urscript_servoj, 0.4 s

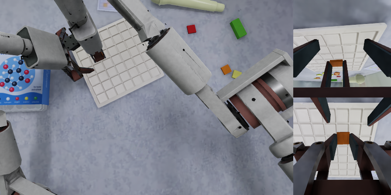R joints 158 -114 -128 -42 28 108 -68, 478 85 43, -1 1 -100, 91 41 0, 24. L joints -98 -114 106 -112 -2 109 -127, 475 121 7, 15 -45 -88, 95 32 0, 78. Camera 286 -12 587, 11 -7 -99, -5 -100 6
servoj([2.7628, -1.9982, -2.2274, -0.7398, 0.4952, 1.8874, -1.1861]) # right
rq_move(177) # right
servoj([-1.7050, -1.9858, 1.8455, -1.9565, -0.0397, 1.9109, -2.2175]) # left
rq_move(0) # left

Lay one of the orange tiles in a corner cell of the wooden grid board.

servoj([2.7536, -1.9800, -2.2300, -0.7528, 0.4963, 1.8888, -1.1936]) # right
rq_move(197) # right
servoj([-1.7018, -1.9852, 1.8493, -1.9552, -0.0331, 1.9112, -2.2203]) # left
